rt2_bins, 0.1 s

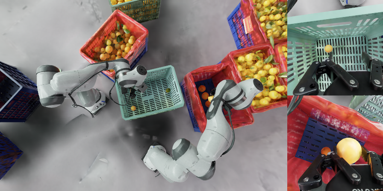R 583 -367 336, -18 12 -98, 19 98 9, 57. L 224 136 259, -34 9 -94, 62 77 -15, 70. Camera 127 -99 1350, 13 12 -98, 66 -75 0

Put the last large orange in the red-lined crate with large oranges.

0 127 122 118 126 130 124 202 126 124 120 129 129 132 49
